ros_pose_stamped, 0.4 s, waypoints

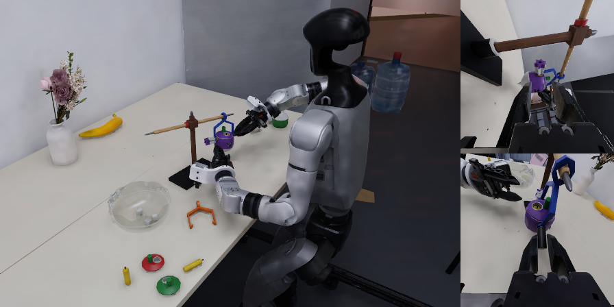R 313 -72 106, 45 76 -47, 89 -39 24, 14. L 311 66 105, 70 -70 13, -18 0 98, 31. Camera -264 889 718, 46 -72 -52, -84 -54 0
right_pose: {position: {x: 0.3133, y: -0.0722, z: 0.1058}, orientation: {x: -0.680, y: -0.520, z: -0.480, w: 0.192}}
right_gripper: {position: 0.0136}
left_pose: {position: {x: 0.3105, y: 0.0665, z: 0.1049}, orientation: {x: 0.624, y: 0.214, z: 0.332, w: 0.674}}
left_gripper: {position: 0.0315}

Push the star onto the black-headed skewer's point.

right_pose: {position: {x: 0.3182, y: -0.0743, z: 0.1052}, orientation: {x: -0.680, y: -0.519, z: -0.481, w: 0.192}}
right_gripper: {position: 0.0000}
left_pose: {position: {x: 0.3111, y: 0.0702, z: 0.1065}, orientation: {x: 0.621, y: 0.218, z: 0.337, w: 0.673}}
left_gripper: {position: 0.0320}
